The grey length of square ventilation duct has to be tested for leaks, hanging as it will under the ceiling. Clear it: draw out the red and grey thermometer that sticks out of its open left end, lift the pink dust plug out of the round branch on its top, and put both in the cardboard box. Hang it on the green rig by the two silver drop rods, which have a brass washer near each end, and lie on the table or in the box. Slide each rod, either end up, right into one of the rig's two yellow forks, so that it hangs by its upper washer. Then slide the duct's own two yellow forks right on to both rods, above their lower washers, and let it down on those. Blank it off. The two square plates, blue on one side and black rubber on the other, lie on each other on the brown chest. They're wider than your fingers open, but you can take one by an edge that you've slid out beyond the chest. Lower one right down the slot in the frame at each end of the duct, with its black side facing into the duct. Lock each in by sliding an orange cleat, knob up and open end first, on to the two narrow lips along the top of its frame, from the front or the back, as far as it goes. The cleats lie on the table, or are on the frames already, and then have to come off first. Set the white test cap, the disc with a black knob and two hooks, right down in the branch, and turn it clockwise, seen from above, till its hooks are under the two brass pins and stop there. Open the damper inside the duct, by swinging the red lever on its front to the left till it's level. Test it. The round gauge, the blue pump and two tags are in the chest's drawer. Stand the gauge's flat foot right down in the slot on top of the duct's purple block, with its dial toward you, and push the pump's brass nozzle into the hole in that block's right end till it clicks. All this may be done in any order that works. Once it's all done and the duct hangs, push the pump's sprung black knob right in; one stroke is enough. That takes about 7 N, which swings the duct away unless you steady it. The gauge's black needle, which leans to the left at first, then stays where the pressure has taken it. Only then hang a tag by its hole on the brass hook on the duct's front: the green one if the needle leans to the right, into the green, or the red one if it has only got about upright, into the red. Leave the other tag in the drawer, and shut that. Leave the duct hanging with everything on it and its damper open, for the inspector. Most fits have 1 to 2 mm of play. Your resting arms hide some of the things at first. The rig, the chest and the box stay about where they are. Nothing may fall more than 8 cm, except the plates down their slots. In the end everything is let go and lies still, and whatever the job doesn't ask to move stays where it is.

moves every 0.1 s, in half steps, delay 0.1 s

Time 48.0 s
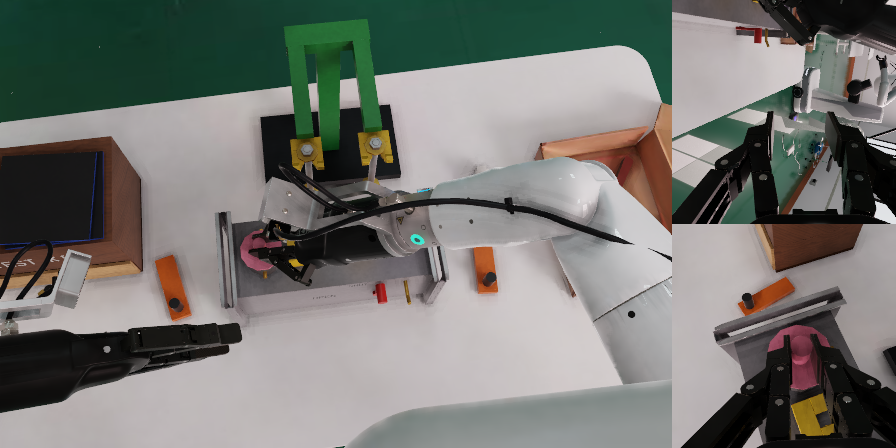C570 R473705316430570514519500598017e570624258 L472677282587544520543410510042e392612215

hold
hold
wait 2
R500486500
R500474500
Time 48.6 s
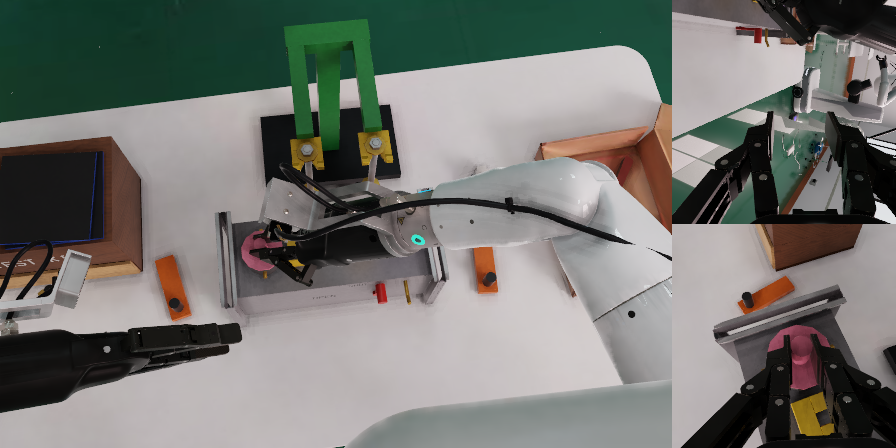C570 R472704316430570514519500598017e571623258 L472677282587544520543410510042e392612215

R508454501
R512438499500502500490
R549448494500510500490
R580466485500516500490
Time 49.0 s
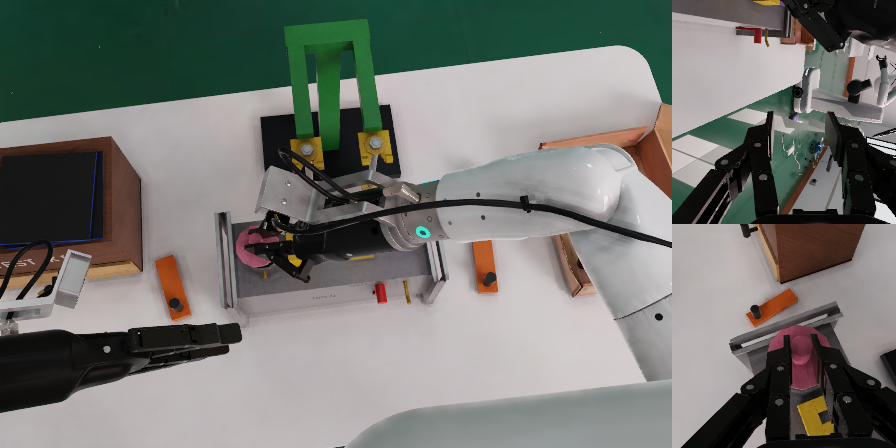C570 R473694315429569514521502598017e577621258 L472677282587544520543410510043e392612215

R623492491496522498490e620496459
R646500505492528497490e617486454
R654496534488530495490
R646494549488528495490
